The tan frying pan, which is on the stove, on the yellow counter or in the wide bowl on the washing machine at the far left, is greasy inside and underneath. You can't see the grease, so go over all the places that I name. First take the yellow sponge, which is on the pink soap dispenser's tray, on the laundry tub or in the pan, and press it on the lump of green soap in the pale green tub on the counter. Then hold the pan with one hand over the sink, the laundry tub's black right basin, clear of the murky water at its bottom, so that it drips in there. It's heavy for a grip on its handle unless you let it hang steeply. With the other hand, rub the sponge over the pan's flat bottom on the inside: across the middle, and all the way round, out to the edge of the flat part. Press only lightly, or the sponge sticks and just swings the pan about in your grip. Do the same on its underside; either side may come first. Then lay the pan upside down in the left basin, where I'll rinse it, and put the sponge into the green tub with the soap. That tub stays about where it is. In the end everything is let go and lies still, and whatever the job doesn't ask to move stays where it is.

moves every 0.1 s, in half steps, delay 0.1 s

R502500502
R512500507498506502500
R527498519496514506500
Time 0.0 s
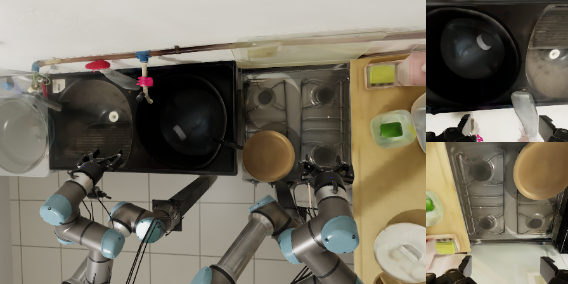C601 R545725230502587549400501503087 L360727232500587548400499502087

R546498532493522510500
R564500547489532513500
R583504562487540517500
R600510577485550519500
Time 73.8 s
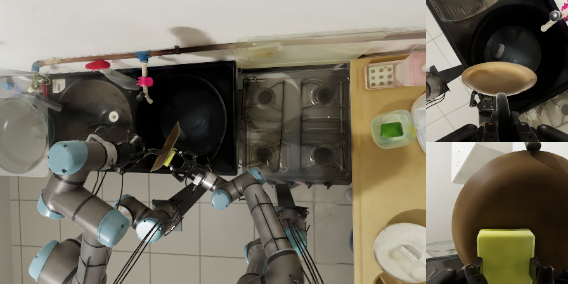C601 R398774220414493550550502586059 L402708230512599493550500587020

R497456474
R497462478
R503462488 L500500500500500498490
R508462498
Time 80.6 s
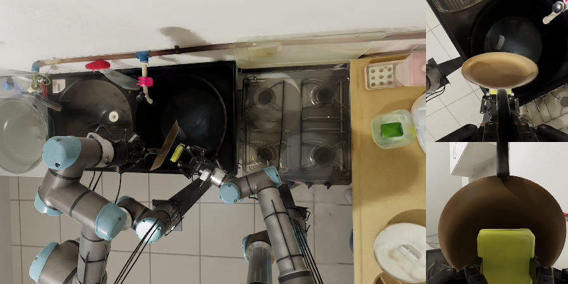C601 R410767226412503548548501588059 L403708230519598489550500587020

R514496491496500494490
R514496493498500494490
R512498493
R512498493498500496490
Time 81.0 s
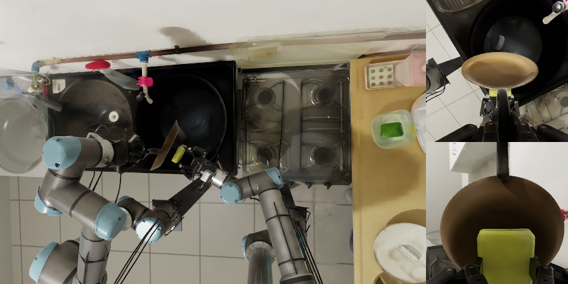C601 R411767225413507548548501588059 L403708230519598489550500587020

R510498493
R510498493498500496490
R508498496
R508498496498500496490
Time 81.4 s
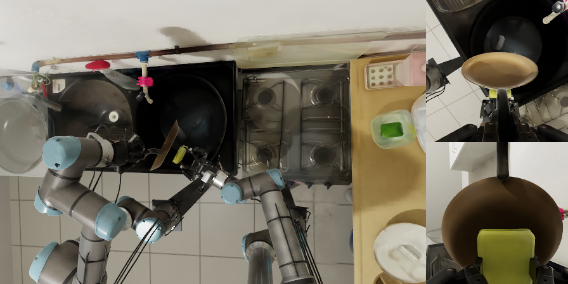C601 R413767224413508548548501588059 L403708230519598489550500587020

R508498496
R508498496498500496490
R508498496
R508498496
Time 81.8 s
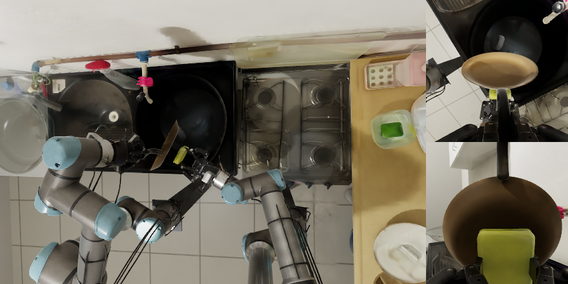C601 R413767224413510548548501588059 L403708230519598489550500587020

R508498496498500496490
R508498496
R506498496
R504498498
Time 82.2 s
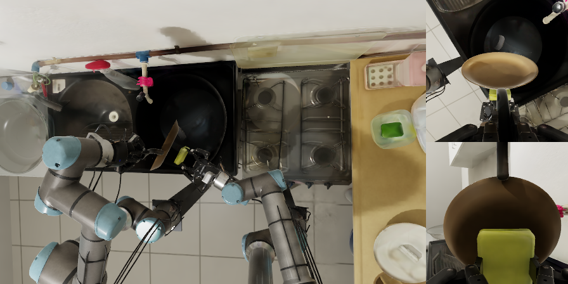C601 R414767223413511548548501588059 L403708230519598489550500587020

hold
hold
hold
hold
